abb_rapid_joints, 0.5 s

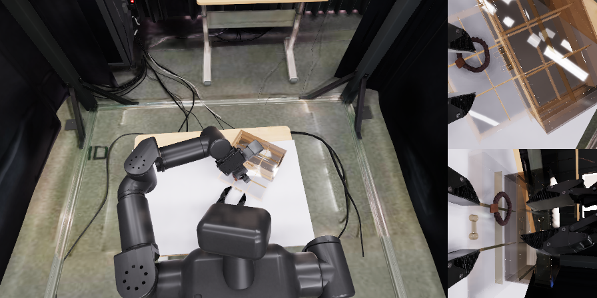R joints 2 -1 56 -88 -10 -6 -86, 365 -43 40, 82 -51 -27, -53 -85 0, 32. L joints -88 16 -94 -87 116 63 33, 419 -67 107, 15 -25 -95, -84 -54 1, 22. Camera -22 34 1206, 46 -2 -89, -5 -100 0
T_ROB_R: MoveAbsJ [2.4,-0.6,55.8,-88.3,-9.9,-6.3,-86.4], vmax, fine, tool0;
T_ROB_R: g_MoveTo 31.8;
T_ROB_L: MoveAbsJ [-88.5,15.7,-93.9,-87.3,116.0,62.5,33.2], vmax, fine, tool0;
T_ROB_L: g_MoveTo 21.7;

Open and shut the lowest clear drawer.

T_ROB_R: MoveAbsJ [0.1,-2.1,52.9,-89.1,-12.9,-4.7,-83.6], vmax, fine, tool0;
T_ROB_R: g_MoveTo 0.0;
T_ROB_L: MoveAbsJ [-93.0,20.7,-89.7,-86.0,111.3,70.4,24.1], vmax, fine, tool0;
T_ROB_L: g_MoveTo 21.9;
